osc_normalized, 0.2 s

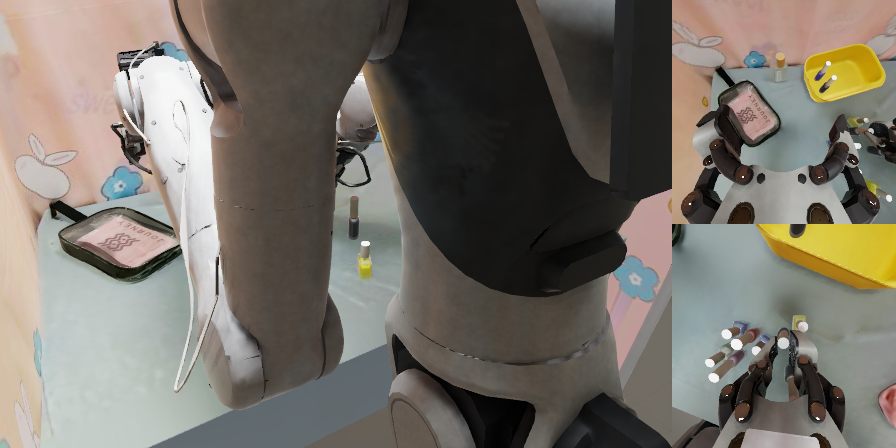R 402 22 80, 43 25 -87, 50 -86 0, 15. L 453 248 212, 80 -11 -59, -12 -99 3, 121. Camera -340 380 582, 72 -40 -57, -48 -88 1

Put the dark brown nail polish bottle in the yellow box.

[0.004, -0.001, 0.008, 0.000, 0.000, 0.000, 1.00, 0.000, 0.000, 0.000, 0.000, 0.000, 0.000, -1.00]
